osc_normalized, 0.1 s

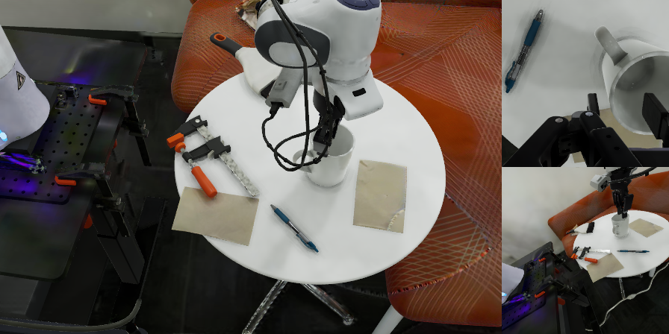R 631 -8 156, 1 1 -100, 27 96 1, 44. Camera 557 -610 931, -7 56 -82, 99 12 0

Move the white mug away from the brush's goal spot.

[0.000, 0.000, 0.000, 0.000, 0.000, 0.000, 0.01]
